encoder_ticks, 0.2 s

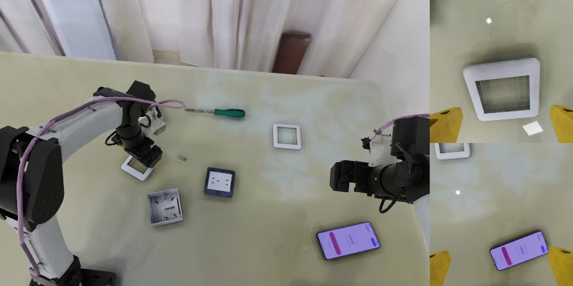R joints -5 73 71 -68 -1 -4, 268 -329 204, 33 -1 -94, -2 -100 0, 92. L joints -15 113 80 -58 0 15, 348 218 53, 0 1 -100, -49 -87 -1, 80. Camera 10 -17 804, 47 3 -88, 11 -99 2
1988,2881,2855,1269,2035,2008,92,1877,3329,2964,1387,2045,2215,80

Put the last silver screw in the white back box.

1988,2881,2855,1269,2035,2008,94,1827,3350,3018,1344,2042,2396,57
